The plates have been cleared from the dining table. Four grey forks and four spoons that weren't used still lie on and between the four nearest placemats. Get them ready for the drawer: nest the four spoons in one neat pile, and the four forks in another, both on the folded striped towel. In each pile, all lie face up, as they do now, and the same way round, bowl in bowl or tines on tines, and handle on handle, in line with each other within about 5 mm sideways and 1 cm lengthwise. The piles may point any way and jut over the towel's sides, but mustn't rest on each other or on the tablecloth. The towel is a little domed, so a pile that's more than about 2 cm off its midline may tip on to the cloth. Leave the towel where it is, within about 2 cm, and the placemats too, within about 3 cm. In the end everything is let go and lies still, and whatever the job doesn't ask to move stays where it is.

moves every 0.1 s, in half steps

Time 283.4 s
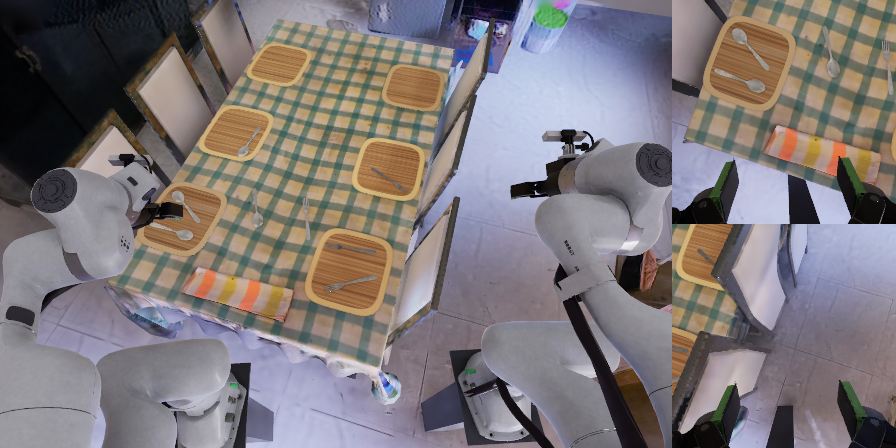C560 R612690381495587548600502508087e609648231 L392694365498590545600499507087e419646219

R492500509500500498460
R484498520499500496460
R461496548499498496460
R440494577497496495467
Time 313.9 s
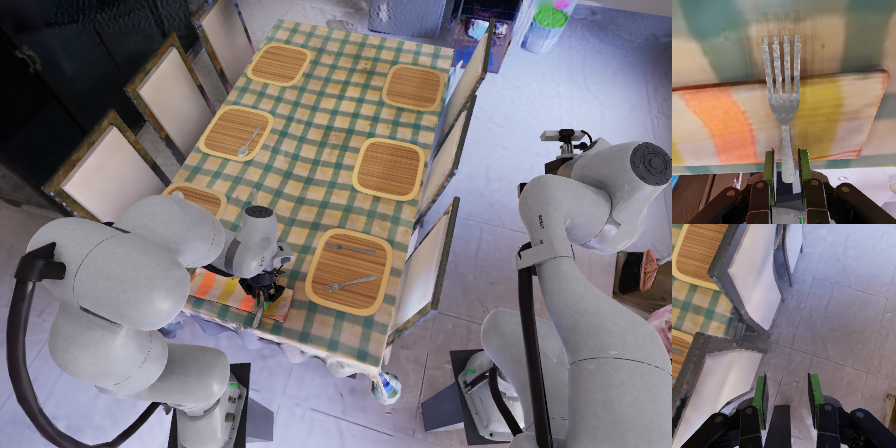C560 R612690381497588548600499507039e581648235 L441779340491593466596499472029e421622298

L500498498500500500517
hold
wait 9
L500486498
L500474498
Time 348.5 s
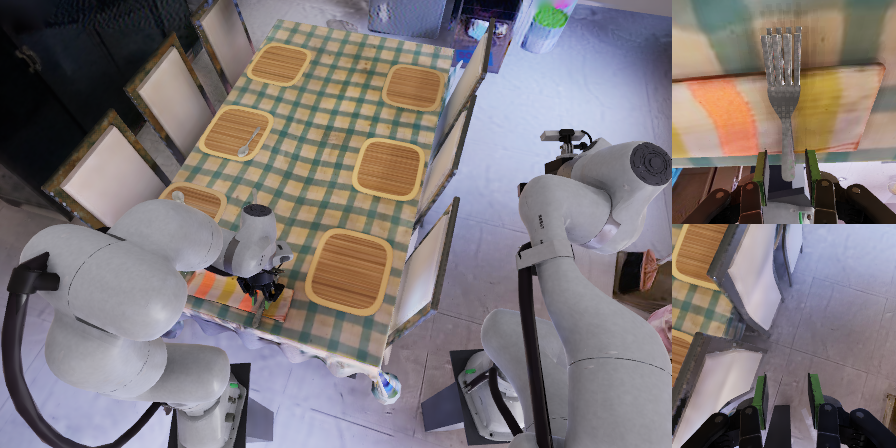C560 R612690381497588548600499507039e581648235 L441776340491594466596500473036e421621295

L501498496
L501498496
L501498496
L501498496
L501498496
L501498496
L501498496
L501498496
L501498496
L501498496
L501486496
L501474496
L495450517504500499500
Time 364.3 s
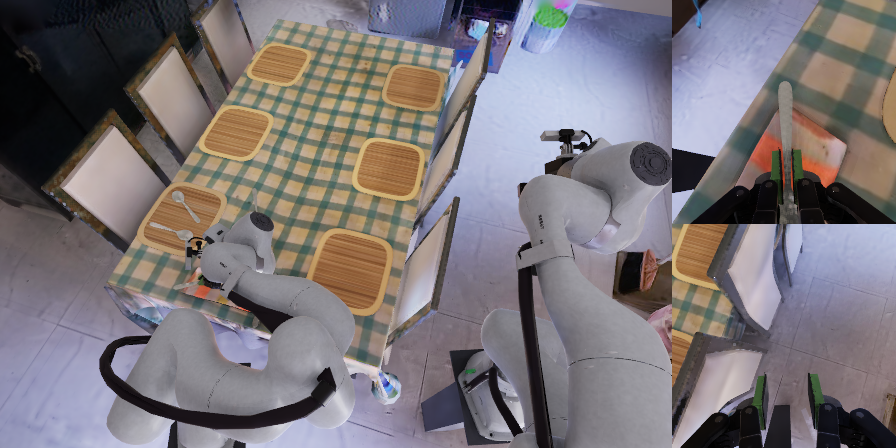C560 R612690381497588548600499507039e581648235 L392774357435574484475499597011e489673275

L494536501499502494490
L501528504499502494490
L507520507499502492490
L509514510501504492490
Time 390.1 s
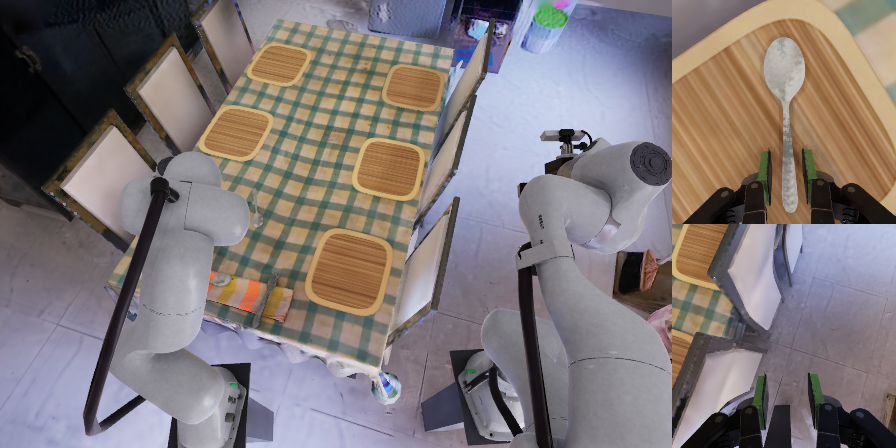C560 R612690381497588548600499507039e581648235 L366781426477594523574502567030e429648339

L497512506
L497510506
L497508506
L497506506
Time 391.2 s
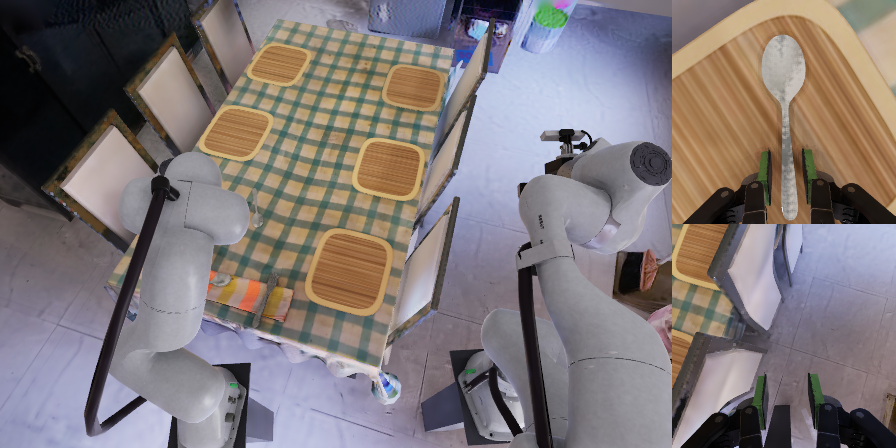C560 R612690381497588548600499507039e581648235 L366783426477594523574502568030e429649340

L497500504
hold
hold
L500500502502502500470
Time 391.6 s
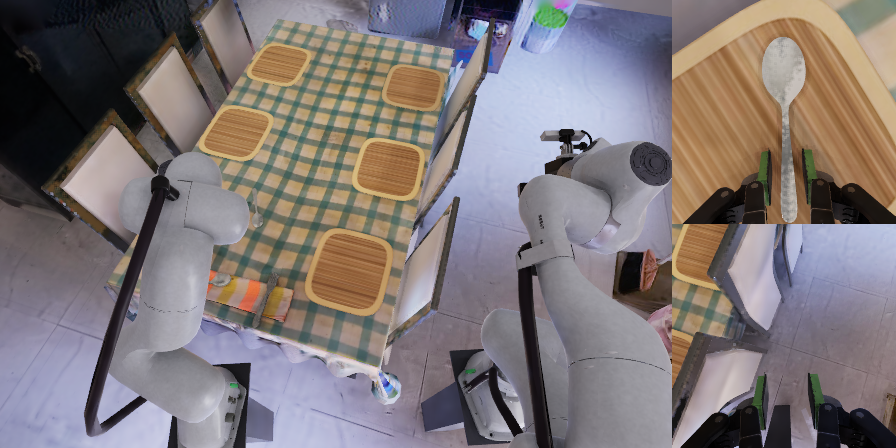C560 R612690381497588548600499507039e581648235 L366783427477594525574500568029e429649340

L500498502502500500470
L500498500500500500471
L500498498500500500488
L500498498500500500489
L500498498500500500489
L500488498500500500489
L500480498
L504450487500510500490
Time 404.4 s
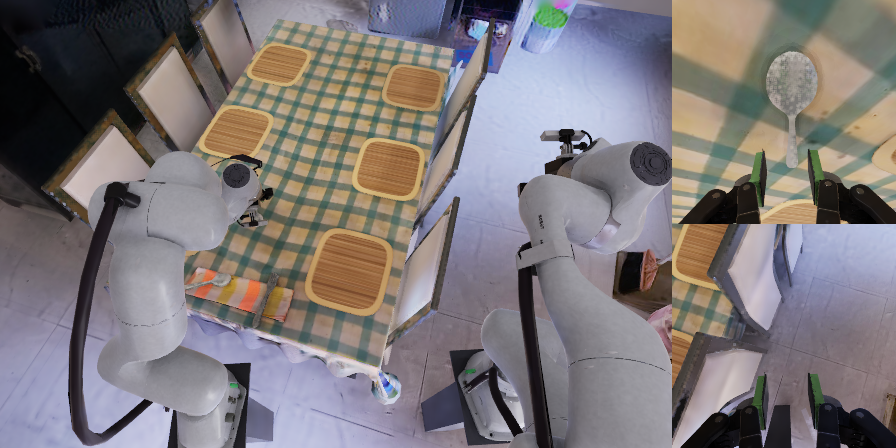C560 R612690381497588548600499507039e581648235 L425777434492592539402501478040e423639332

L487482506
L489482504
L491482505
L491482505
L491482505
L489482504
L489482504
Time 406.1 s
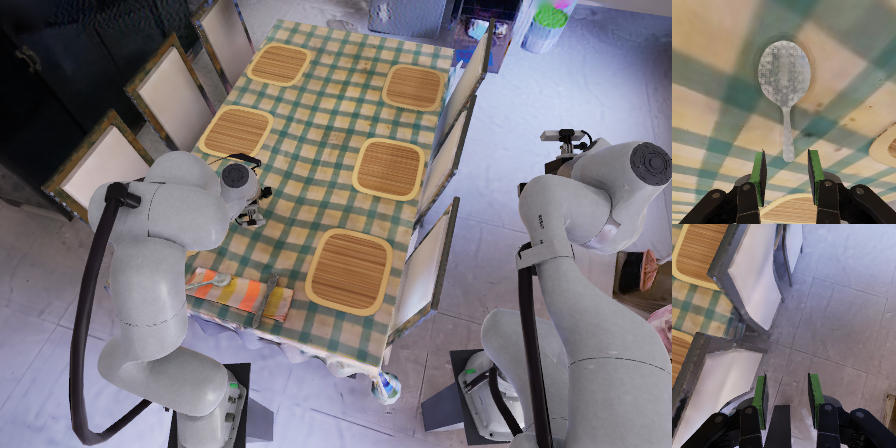C560 R612690381497588548600499507039e581648235 L423776435491591541402500479040e423639332

L496490497
L499492496
L499492496
L499492496
L499492496
L499492496
L499492496
L499492496
L499494496
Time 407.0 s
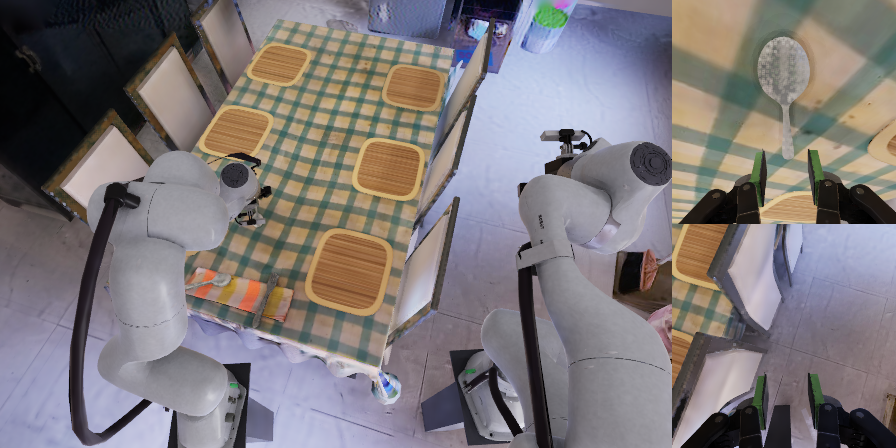C560 R612690381497588548600499507039e581648235 L423775435491591541402500479040e423639332

L499496494
L499498494
L499500492
L499502492
L499502492
L499504496498500500490
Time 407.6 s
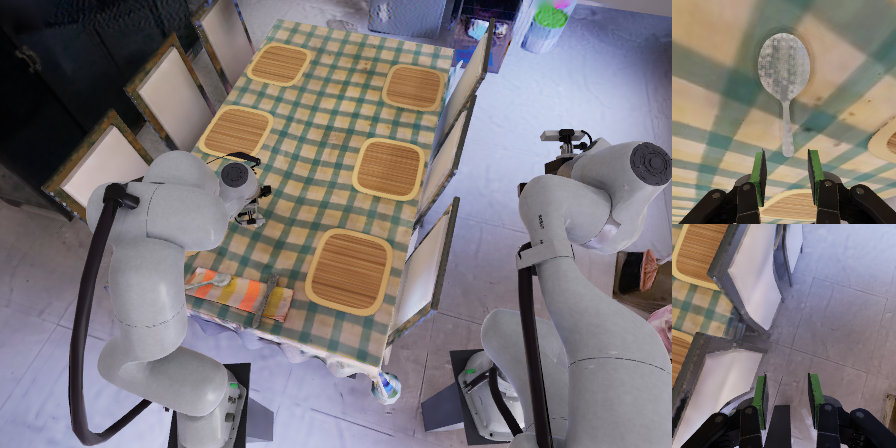C560 R612690381497588548600499507039e581648235 L423774435491590542402500479040e423639331

L498508498498500500490
L497518504498500500491
L496528510
L498538514
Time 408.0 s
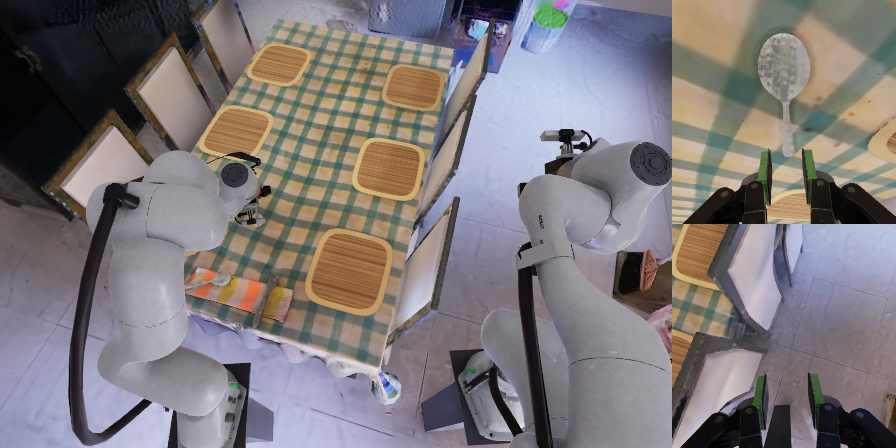C560 R612690381497588548600499507039e581648235 L423774435491590542402500479030e423639332

L497550516
L497550518
L497548518
L497542518
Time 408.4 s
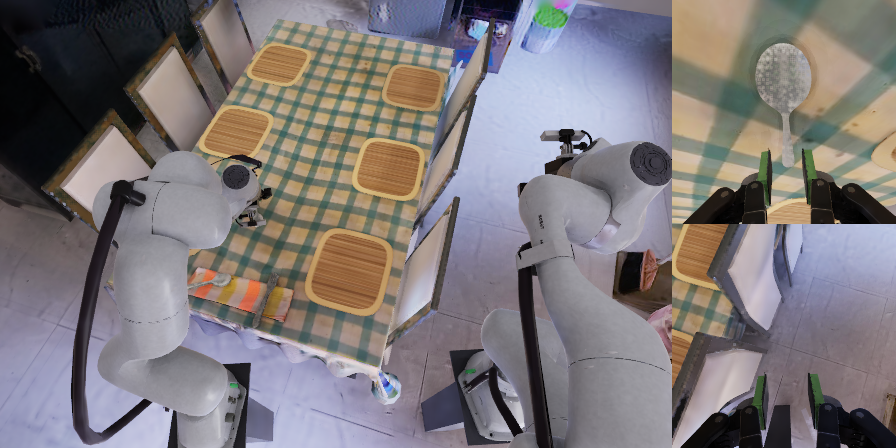C560 R612690381497588548600499507039e581648235 L423778435491591541402499479030e423641334

L497536516
L497532516
L500530514
L500528514
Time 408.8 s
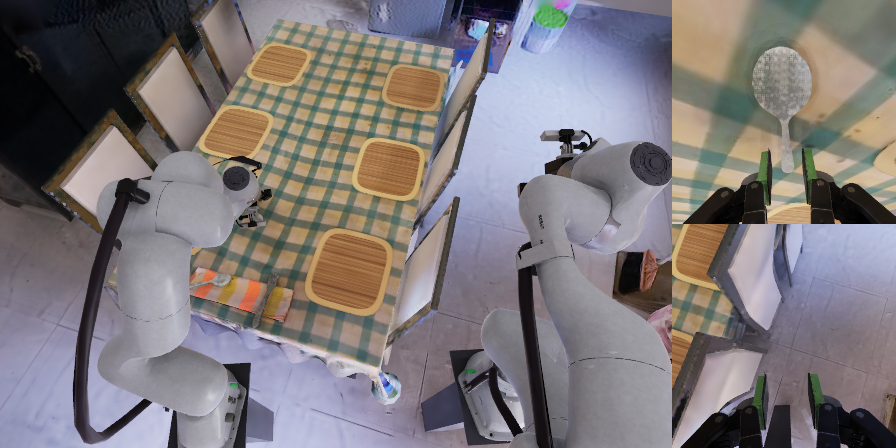C560 R612690381497588548600499507039e581648235 L423780436491591541402500479030e424642335

L500528512
L500526512
L500524512
L500522512
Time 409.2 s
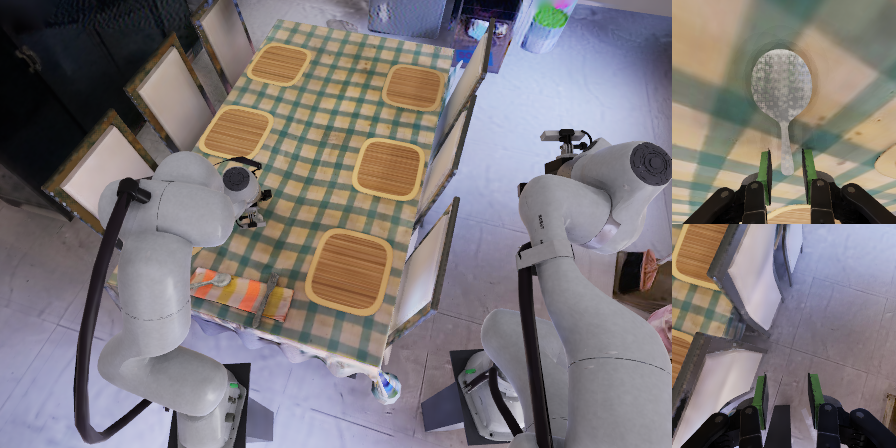C560 R612690381497588548600499507039e581648235 L423781436491591541402500479030e424643336

L500522512
L500520510
L501516508
L501510506
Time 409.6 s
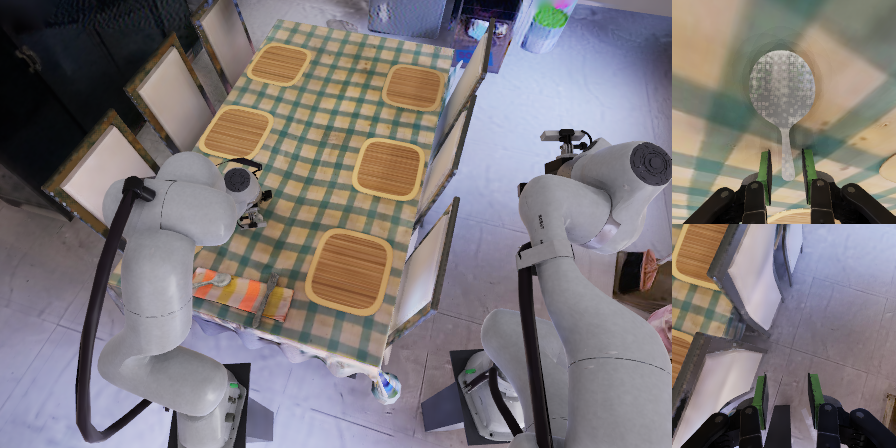C560 R612690381497588548600499507039e581648235 L423783437491591541402500479030e424645337

L501506504
L501504504
L502504502
L502504502
L502504502
L500504502
L500504502
L500504502
L500504502
L500504502
L500504502
hold
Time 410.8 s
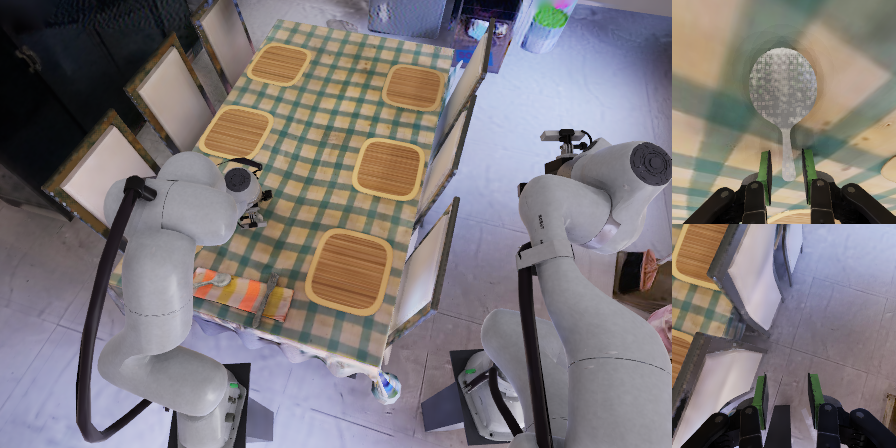C560 R612690381497588548600499507039e581648235 L423783437491591541402500479030e425645338

hold
L500500500500498500470
L500498500500498500470
L500496500500500500471
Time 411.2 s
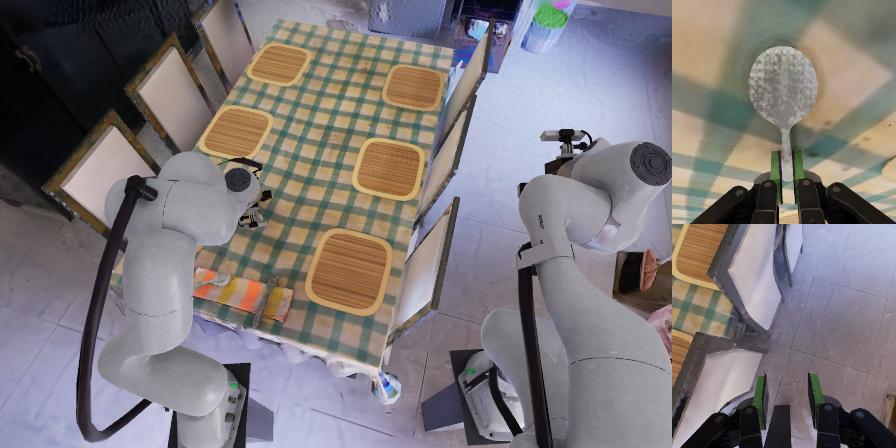C560 R612690381497588548600499507039e581648235 L423783438491591541402500479012e425645338

L500498498500500500488
L500498498500500500489
L500496498500500500489
L500488498
L500480498
L496452489500494500490
L492426476498488500490
L472410436498464500490
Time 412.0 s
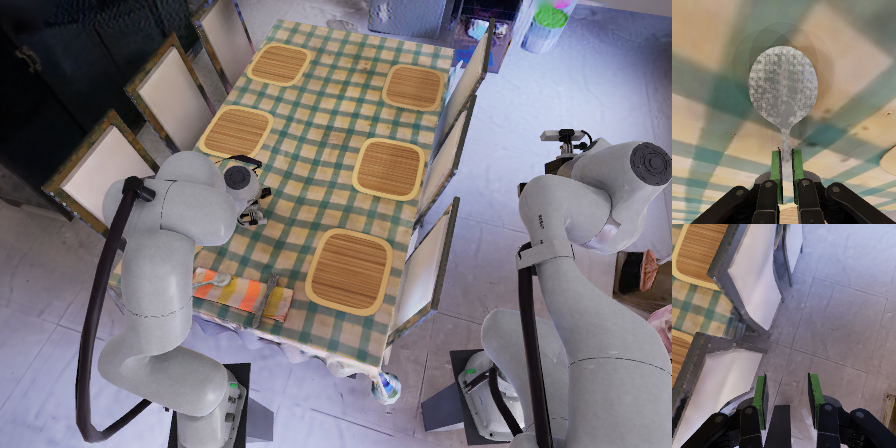C560 R612690381497588548600499507039e581648235 L422780439490590542403500476011e425643335

L457402395496444499490
L448410351496426499490
L451426325494420497490
L449444313494416497490
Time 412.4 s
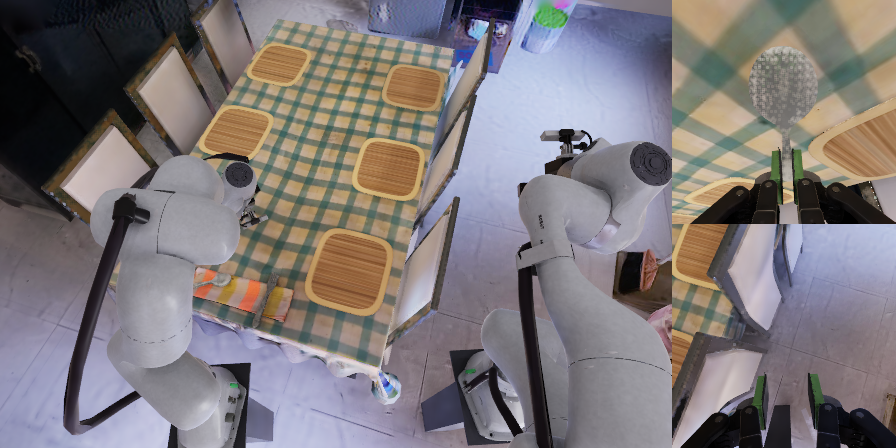C560 R612690381497588548600499507039e581648235 L413768425473589536419499441011e429634322

L447458310495416495490
L443468314495416493490
L442474318497416493490
L444480318497416491490
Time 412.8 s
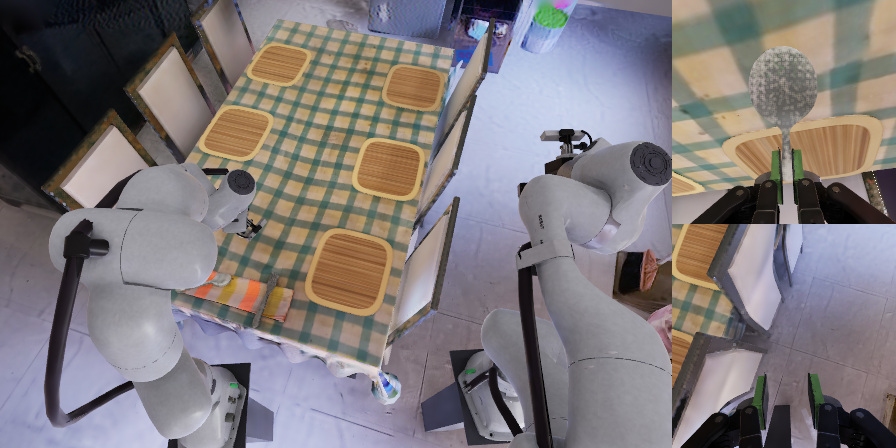C560 R612690381497588548600499507039e581648235 L402764403459589520455499411011e424626308

L448484321497416491490
L451490325497420491490
L454496330499422492490
L461504351499432492490
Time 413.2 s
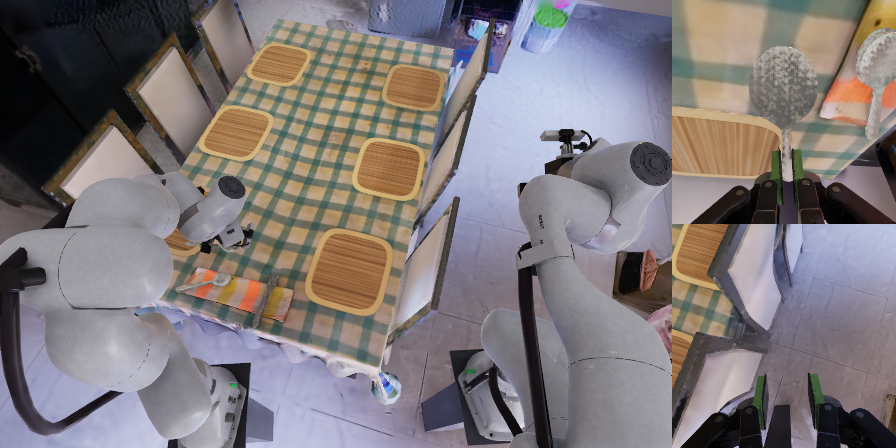C560 R612690381497588548600499507039e581648235 L393764381455589500499500400011e412622299

L466512368501442492490
L478516403501460492490
L490520429499476494490
L500512453499488494490e482498477
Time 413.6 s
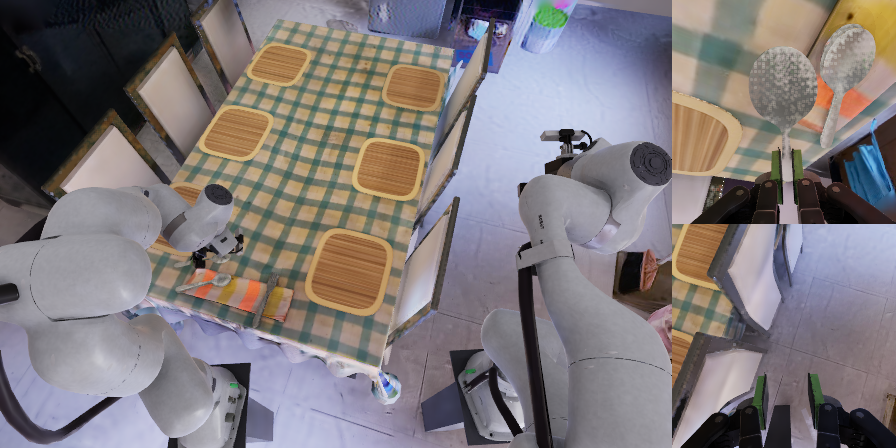C560 R612690381497588548600499507039e581648235 L388767369457590491522500402011e406621295

L508506467499496496490
L510502475
L512502478
L512502478
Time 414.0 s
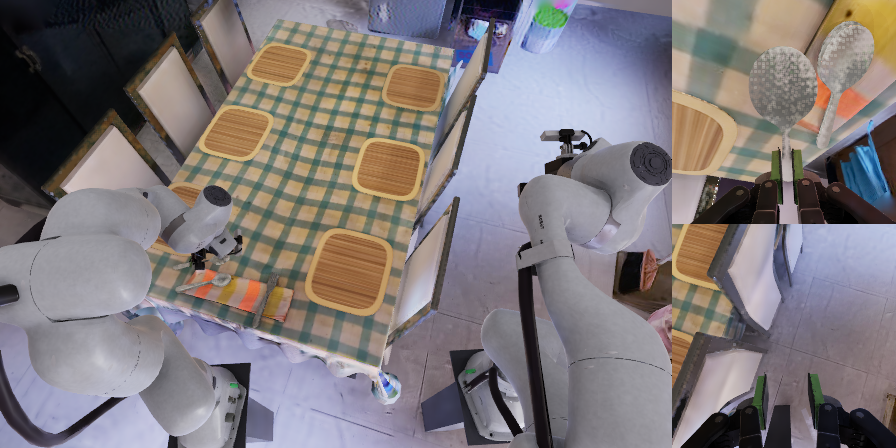C560 R612690381497588548600499507039e581648235 L387767368457590491523501403011e406621295

L512502478
L512502478
L512502478
L512502478
L512502480
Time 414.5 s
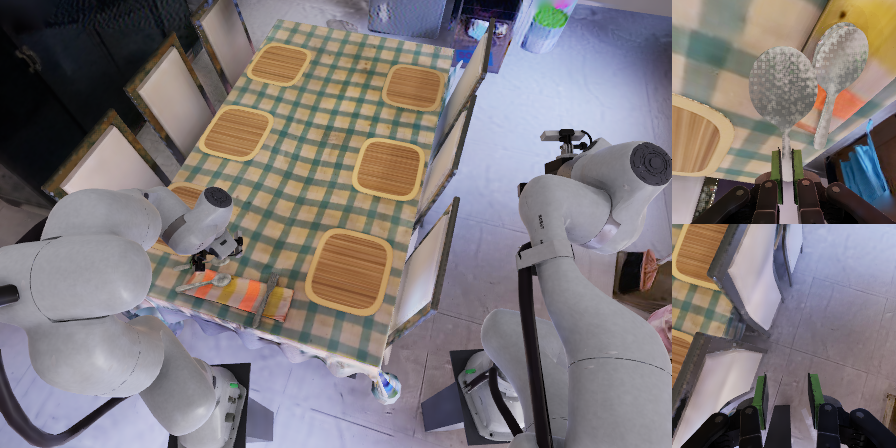C560 R612690381497588548600499507039e581648235 L388767367457590490523500403011e406621295

L511500486
L508496491
L507494495
L507494497
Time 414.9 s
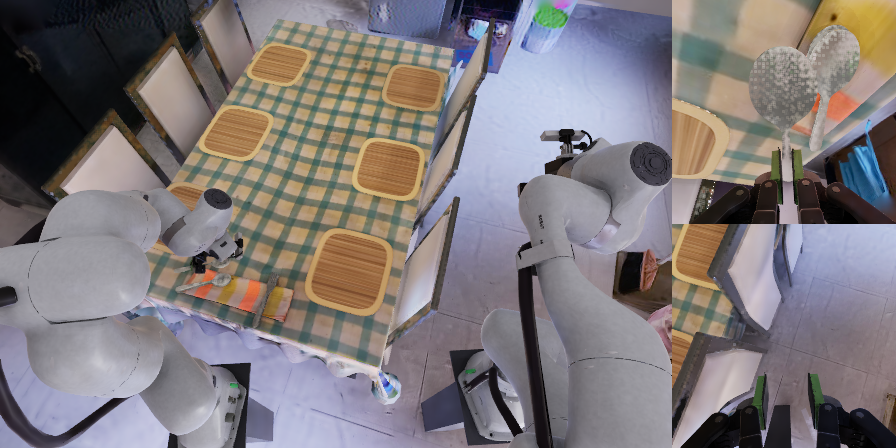C560 R612690381497588548600499507039e581648235 L388768366458590490523500403011e406621294

L507496497
L505496497
L505496497
L505496497
L505496497
L505496497
L505496497
L505496497
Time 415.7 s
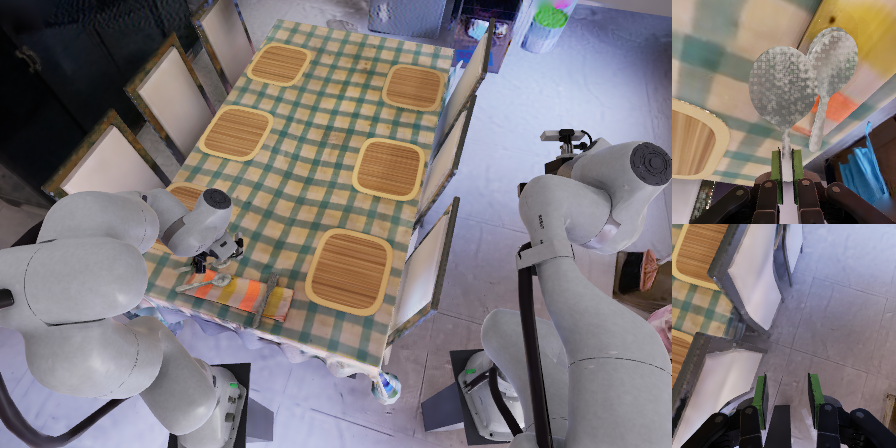C560 R612690381497588548600499507039e581648235 L389767366458590490523500403011e405621293

L503496496
hold
hold
hold
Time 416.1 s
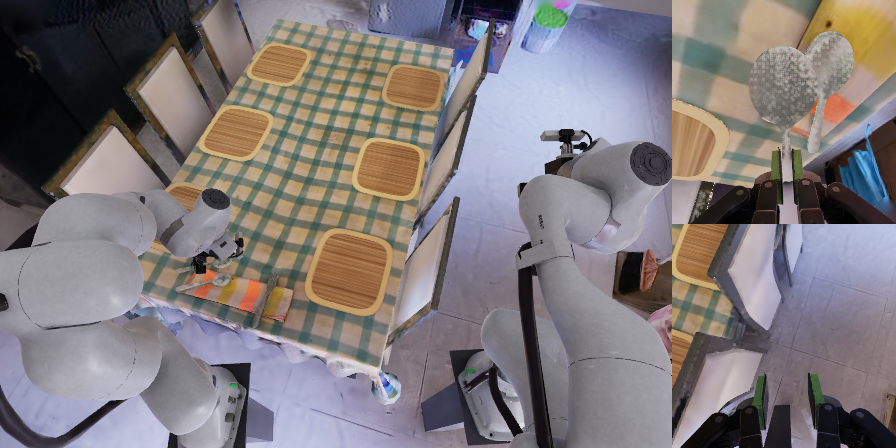C560 R612690381497588548600499507039e581648235 L389767366460591490523500403011e404621292

hold
hold
L496500497
L495502495
L494504487
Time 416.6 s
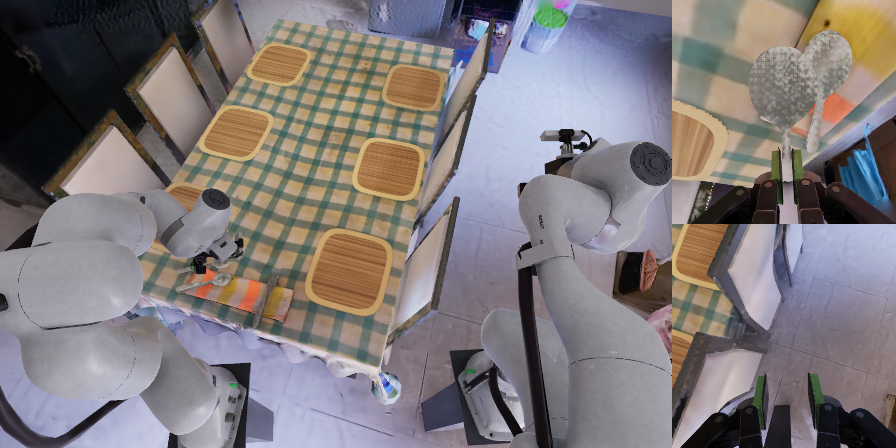C560 R612690381497588548600499507039e581648235 L389767365459591490523500403011e404621292

L492506478
L489510468
L488514461501502504490
L490522462
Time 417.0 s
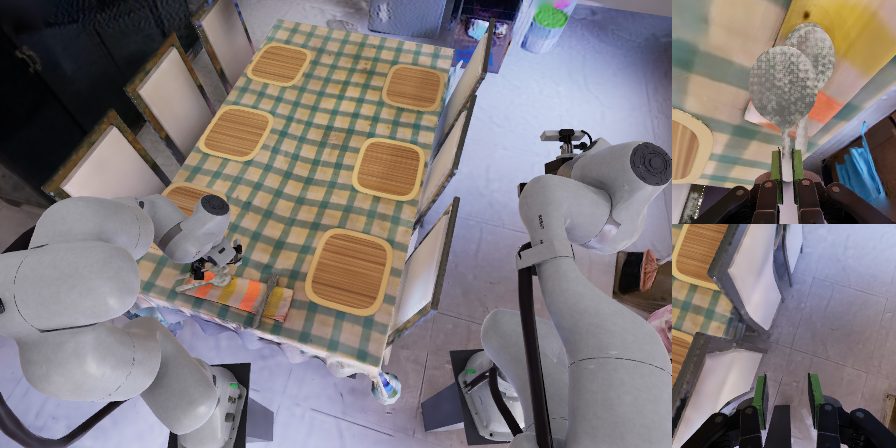C560 R612690381497588548600499507039e581648235 L388769360459590488523498403011e403621291

L492530466
L495534479
L494536489
L492530499
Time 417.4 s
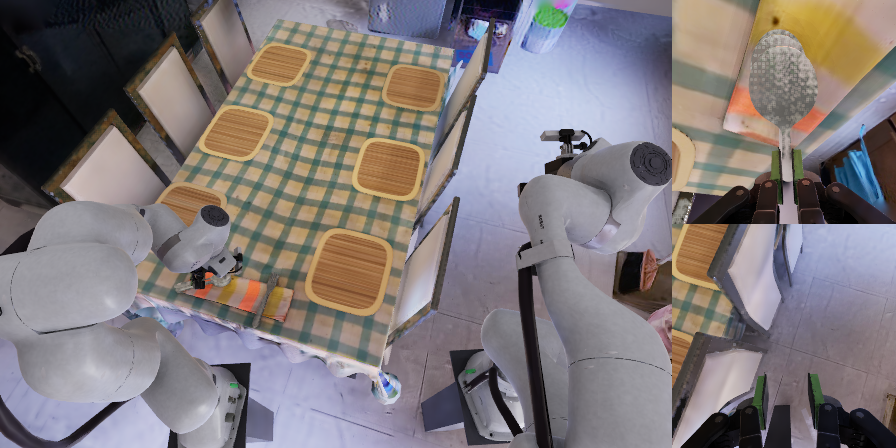C560 R612690381497588548600499507039e581648235 L389773355460591489523498403011e403621291

L485528504
L483524507501500506490
L481520507501500508490
L480518509501500508490
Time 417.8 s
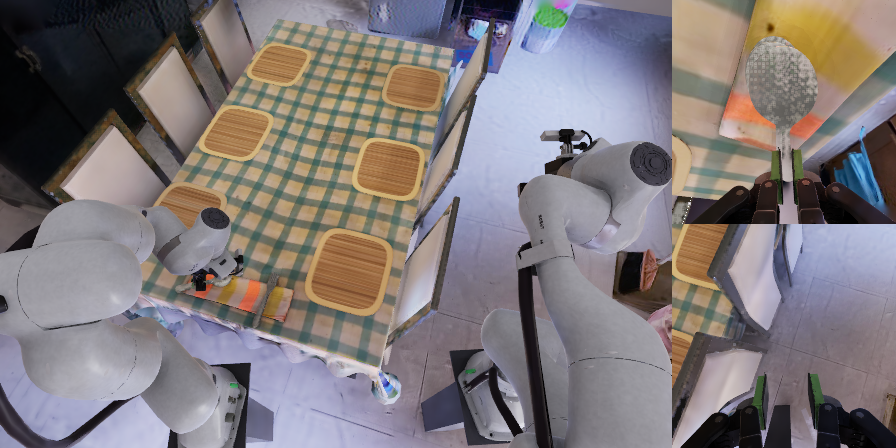C560 R612690381497588548600499507039e581648235 L389774355460591489523498403011e404621292

L482514509501500506490
L484514511501502506490
L484512511501502506490
L484512511501502506490
L484512511501502506490
L484512511501502506490
L484512511501502506490
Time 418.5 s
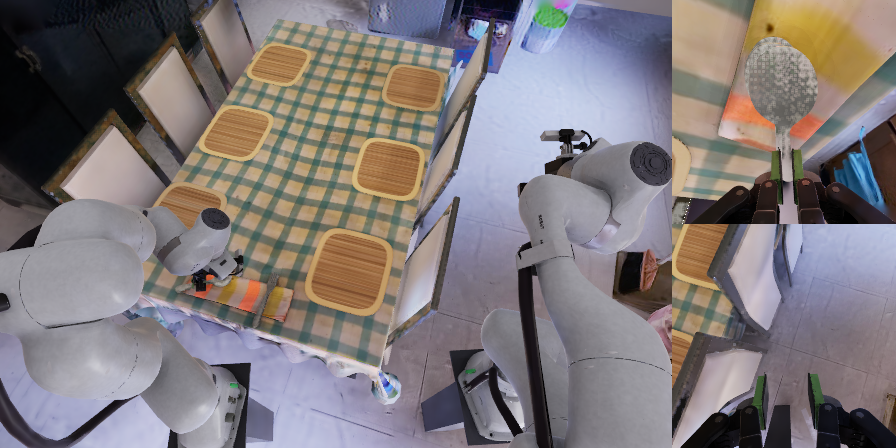C560 R612690381497588548600499507039e581648235 L389775355460591489523498403011e404621293

L482512511501500506490
L482510509501500506490
L486506508
L491502507
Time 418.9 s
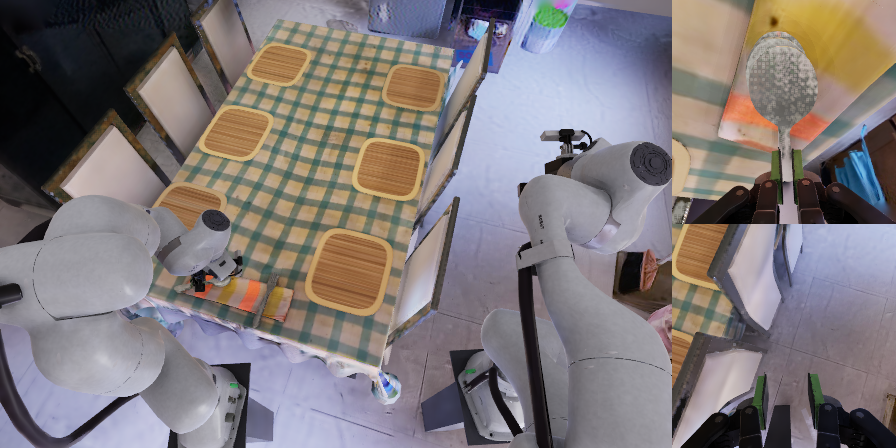C560 R612690381497588548600499507039e581648235 L388776355459590489523499403011e406621295

L495500507
L497498508
L497498508
L497498506
L497498506
L497498506
L497498506
L497498506
L497500506
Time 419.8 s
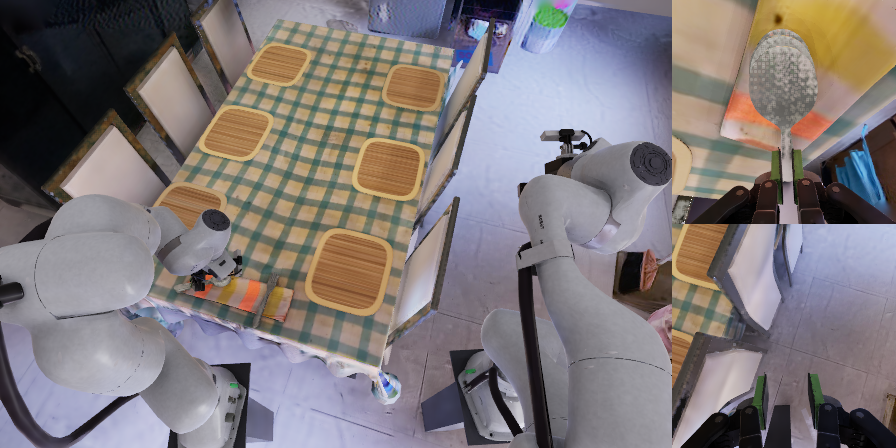C560 R612690381497588548600499507039e581648235 L387776356458590490523499403011e407621296

hold
hold
hold
hold
L500500500500500502529
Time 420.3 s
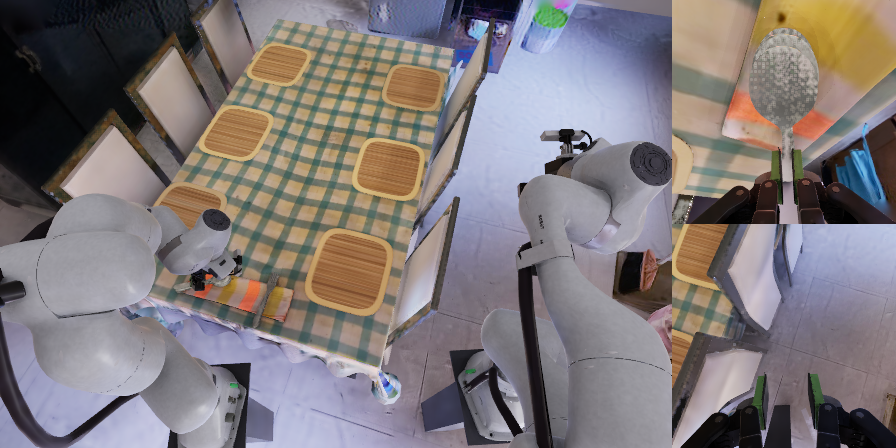C560 R612690381497588548600499507039e581648235 L387776356458590490523500403011e407621296

L500500500500500500529
L500500500500500500529
L500500500500500500517
hold
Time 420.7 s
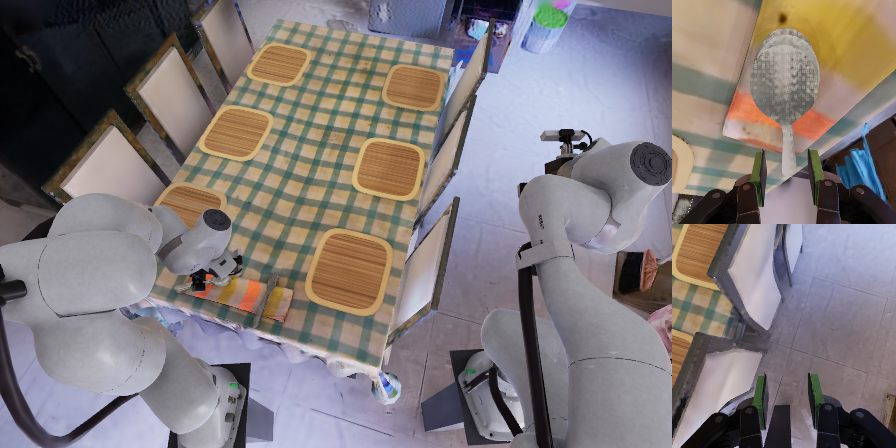C560 R612690381497588548600499507039e581648235 L387776356458590490523500403040e407621296

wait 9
L500486498
L500474498
L513444508501494496500
L529414519501488492500
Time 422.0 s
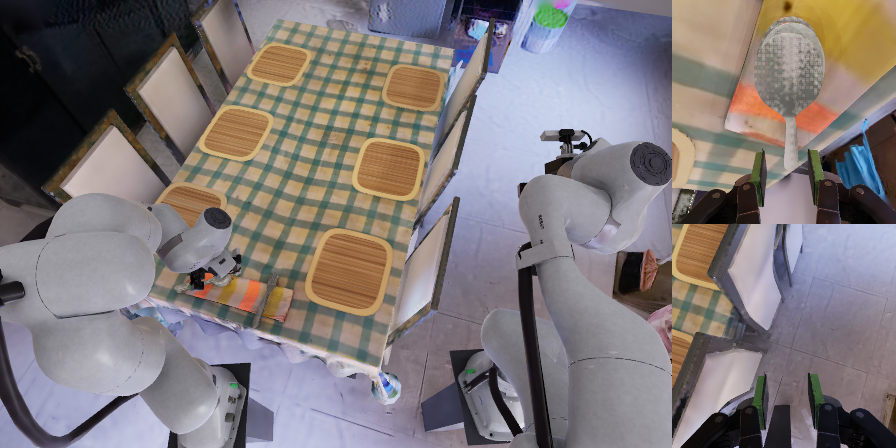C560 R612690381497588548600499507039e581648235 L386774357455589489524500403040e406621295

L573394547505470481500
L612386566509456469500
L636392580512448464500
L644404585513444462500
